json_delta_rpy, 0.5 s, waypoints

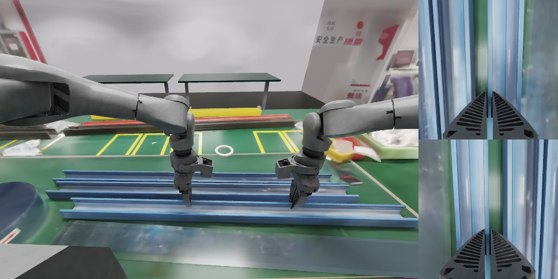R 200 -273 37, 0 0 -100, 100 -2 0, 8. L 206 125 37, 1 0 -100, -100 1 -1, 8. Base. Camera -239 30 576, 87 3 -50, 2 -100 -1

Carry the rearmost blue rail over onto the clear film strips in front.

{"right": {"position": {"x": -1.9, "y": 1.6, "z": -0.2}, "grip": 0.19}, "left": {"position": {"x": -1.3, "y": -2.0, "z": -0.1}, "rotation": {"roll": 0.0, "pitch": 0.1, "yaw": 0.0}, "grip": 0.19}, "base": {"forward": -0.6, "left": 0.2, "turn_left": 0.1}}
